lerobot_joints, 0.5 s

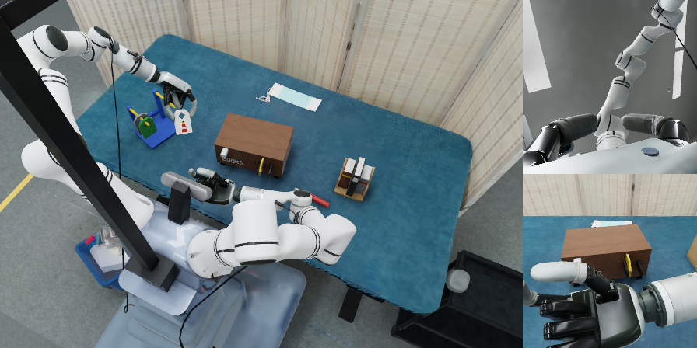R joints 33 -111 44 -63 156 64 -144, 203 61 250, -2 58 81, -4 81 -58, 23, tips -2 95 120, -15 116 149, -15 87 76, -34 78 72, -51 80 66. L joints -62 -55 3 -61 -26 -54 59, 376 216 226, -63 -62 -47, 78 -47 -43, 53, tips 4 85 133, 20 132 151, 21 87 84, 37 78 73, 54 80 67. Camera -237 -341 1155, 48 22 -85, 42 -91 1
{"right_j1.pos": 33.4, "right_j2.pos": -110.8, "right_j3.pos": 43.8, "right_j4.pos": -63.3, "right_j5.pos": 155.6, "right_j6.pos": 63.8, "right_j7.pos": -144.5, "right_grip.pos": 22, "right_thumb_x.pos": -2.1, "right_thumb_y.pos": 95.4, "right_thumb_z.pos": 120.4, "right_index_x.pos": -14.6, "right_index_y.pos": 115.8, "right_index_z.pos": 149.2, "right_middle_x.pos": -15.4, "right_middle_y.pos": 86.7, "right_middle_z.pos": 76.4, "right_ring_x.pos": -34.3, "right_ring_y.pos": 78.5, "right_ring_z.pos": 72.5, "right_little_x.pos": -51.5, "right_little_y.pos": 80.4, "right_little_z.pos": 66.3, "left_j1.pos": -61.7, "left_j2.pos": -54.7, "left_j3.pos": 2.6, "left_j4.pos": -60.5, "left_j5.pos": -25.9, "left_j6.pos": -54.0, "left_j7.pos": 58.7, "left_grip.pos": 51, "left_thumb_x.pos": 4.1, "left_thumb_y.pos": 84.6, "left_thumb_z.pos": 132.6, "left_index_x.pos": 19.8, "left_index_y.pos": 131.7, "left_index_z.pos": 151.2, "left_middle_x.pos": 21.2, "left_middle_y.pos": 86.7, "left_middle_z.pos": 83.8, "left_ring_x.pos": 37.0, "left_ring_y.pos": 77.7, "left_ring_z.pos": 72.6, "left_little_x.pos": 54.3, "left_little_y.pos": 79.9, "left_little_z.pos": 67.2}

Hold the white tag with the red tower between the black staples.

{"right_j1.pos": 33.5, "right_j2.pos": -110.8, "right_j3.pos": 43.7, "right_j4.pos": -63.3, "right_j5.pos": 155.7, "right_j6.pos": 63.8, "right_j7.pos": -144.6, "right_grip.pos": 21, "right_thumb_x.pos": -2.1, "right_thumb_y.pos": 95.4, "right_thumb_z.pos": 120.4, "right_index_x.pos": -14.6, "right_index_y.pos": 115.8, "right_index_z.pos": 149.2, "right_middle_x.pos": -15.4, "right_middle_y.pos": 86.7, "right_middle_z.pos": 76.4, "right_ring_x.pos": -34.2, "right_ring_y.pos": 78.5, "right_ring_z.pos": 72.4, "right_little_x.pos": -51.5, "right_little_y.pos": 80.5, "right_little_z.pos": 66.2, "left_j1.pos": -70.6, "left_j2.pos": -59.5, "left_j3.pos": 9.4, "left_j4.pos": -51.5, "left_j5.pos": -20.7, "left_j6.pos": -71.2, "left_j7.pos": 40.3, "left_grip.pos": 0, "left_thumb_x.pos": 4.1, "left_thumb_y.pos": 84.6, "left_thumb_z.pos": 132.7, "left_index_x.pos": 19.9, "left_index_y.pos": 131.6, "left_index_z.pos": 151.2, "left_middle_x.pos": 21.2, "left_middle_y.pos": 86.7, "left_middle_z.pos": 83.8, "left_ring_x.pos": 37.0, "left_ring_y.pos": 77.7, "left_ring_z.pos": 72.6, "left_little_x.pos": 54.3, "left_little_y.pos": 79.9, "left_little_z.pos": 67.2}
